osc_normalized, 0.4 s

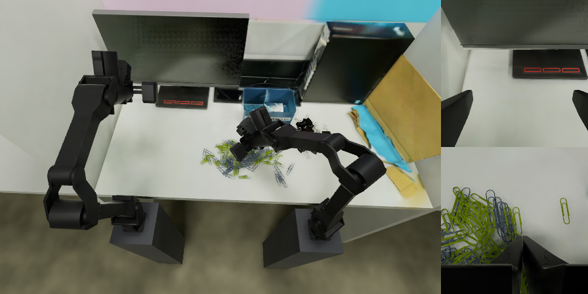R 315 -52 38, 41 45 -79, 74 -67 -1, 0. L 353 313 262, 74 2 -67, 1 -100 -2, 86. Camera -181 14 830, 51 2 -86, 4 -100 0

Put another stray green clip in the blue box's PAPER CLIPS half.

[0.043, 0.039, -0.013, -0.007, 0.005, -0.001, 1.00, 0.000, 0.000, 0.000, 0.000, 0.000, 0.000, -1.00]
